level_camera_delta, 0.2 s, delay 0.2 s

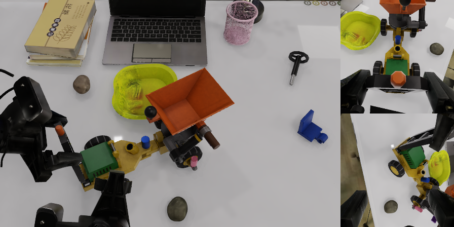R -100 533 172, -21 80 57, 15 -54 82, 78. L -185 534 307, 63 71 32, 45 1 -89, 66. Camera 726, 0 83 56, 100 0 0

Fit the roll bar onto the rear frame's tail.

R500500500500500500501 L503509503499501500459
